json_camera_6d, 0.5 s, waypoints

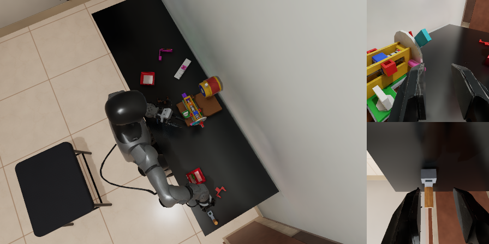R 124 416 1133, 28 66 70, 86 -50 13, 35. L -7 7 1175, 93 37 3, -35 90 -26, 29. Camera 1257, 0 -28 -96
{"right": {"position": [0.124, 0.416, 1.133], "rotation": [-0.432, -0.562, 0.706, 0.857, -0.500, 0.127], "gripper": 0.035}, "left": {"position": [-0.007, 0.007, 1.175], "rotation": [0.122, -0.230, -0.965, -0.349, 0.901, -0.259], "gripper": 0.029}}

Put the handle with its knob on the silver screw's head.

{"right": {"position": [0.121, 0.424, 1.130], "rotation": [-0.428, -0.547, 0.719, 0.861, -0.488, 0.141], "gripper": 0.036}, "left": {"position": [-0.007, 0.007, 1.175], "rotation": [0.123, -0.230, -0.965, -0.348, 0.901, -0.259], "gripper": 0.029}}
